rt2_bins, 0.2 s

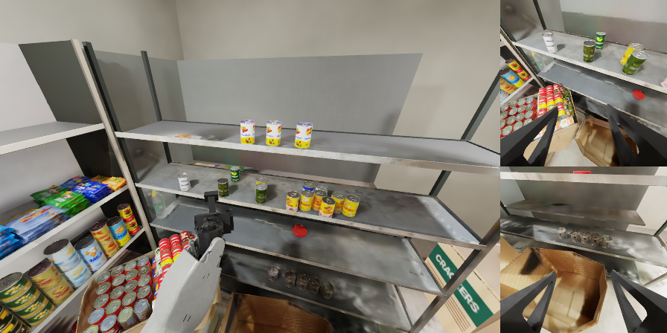R 438 -260 -422, 93 -1 -37, -1 -100 2, 89. L 622 192 132, 87 14 -47, 17 -99 1, 76. Base. Camera 148 62 582, 89 1 -46, 1 -100 0

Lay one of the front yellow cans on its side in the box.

0 128 128 128 128 128 128 2 128 128 128 128 128 128 41 131 128 124
